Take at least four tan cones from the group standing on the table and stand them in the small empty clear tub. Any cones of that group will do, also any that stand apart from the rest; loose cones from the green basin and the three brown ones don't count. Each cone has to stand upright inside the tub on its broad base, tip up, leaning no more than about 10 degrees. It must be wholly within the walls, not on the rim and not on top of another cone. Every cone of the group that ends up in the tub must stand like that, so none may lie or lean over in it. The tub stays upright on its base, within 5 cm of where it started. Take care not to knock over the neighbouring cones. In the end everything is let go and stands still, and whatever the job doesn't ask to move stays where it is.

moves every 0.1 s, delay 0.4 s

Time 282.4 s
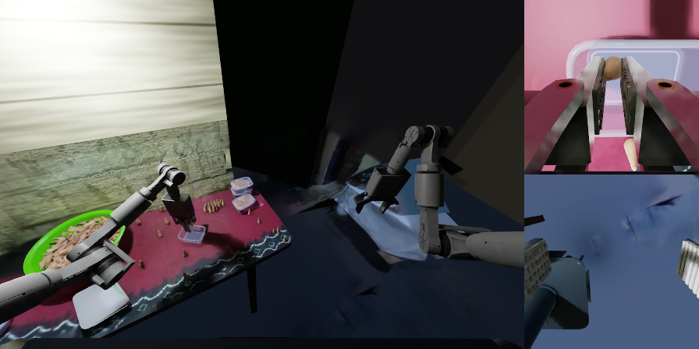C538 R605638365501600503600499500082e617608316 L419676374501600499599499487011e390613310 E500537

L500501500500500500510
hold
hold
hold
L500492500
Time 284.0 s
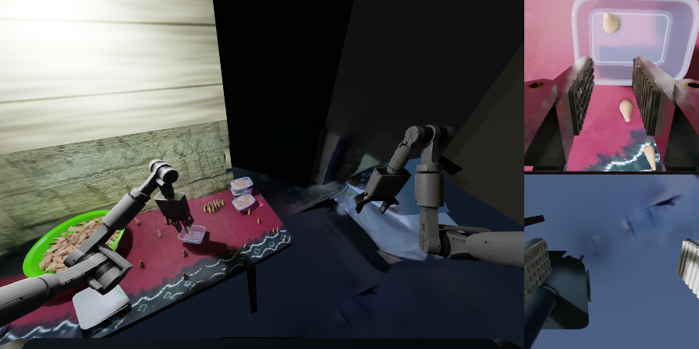C538 R605638365501600503600499500082e617608316 L419666363500600499599500489028e389616307 E500537

L501503493
hold
hold
hold
L502504499
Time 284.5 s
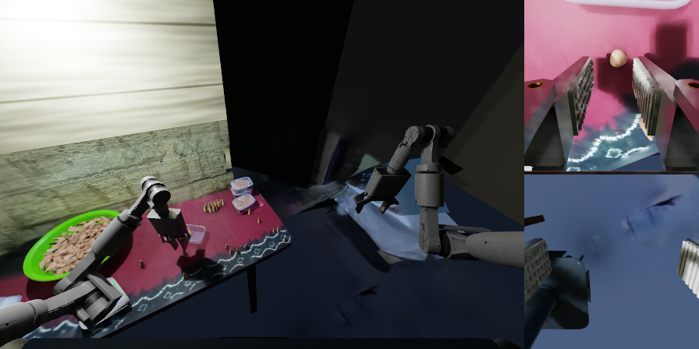C538 R605638365501600503600499500082e617608316 L420669348500600499600500492028e389623295 E500537

L504509499
L503515499
L501519499
L500519499
L500516499e491500497
L499511499e491499499
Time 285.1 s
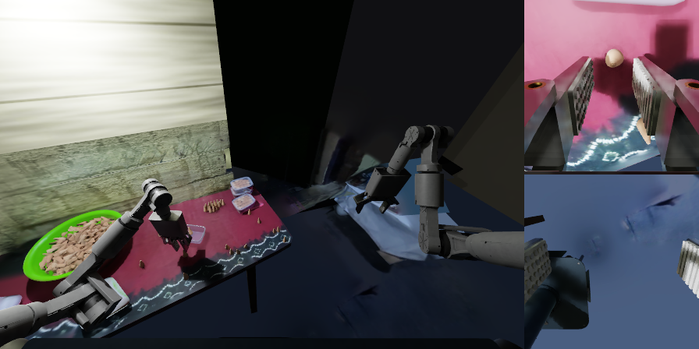C538 R605638365501600503600499500082e617608316 L421672348500600499600500492028e389624294 E500537

L498507499
L499503500500500500479
L500501500500500500479
L500500500500500500486
hold
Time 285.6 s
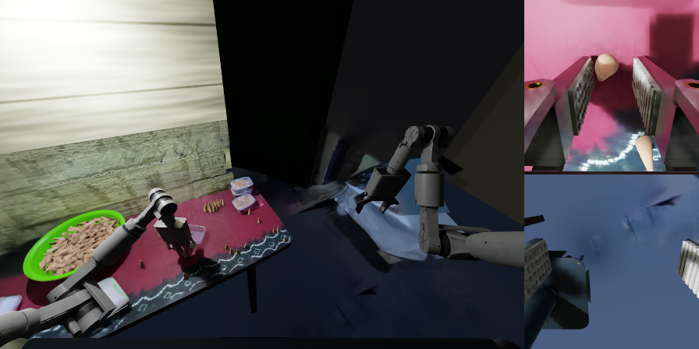C538 R605638365501600503600499500082e617608316 L422680347501600499600499491028e387625291 E500537

hold
hold
L500491500
L500482500
L501471502
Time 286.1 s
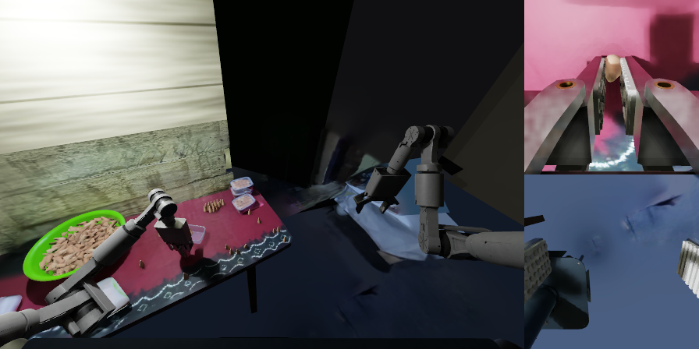C538 R605638365501600503600499500082e617608316 L422680347501600499600499492010e387625291 E500537

L501464503
L504472512
L506483520500502500500
L508492532
L510498542501502500500
L509500540500503500500e506480528
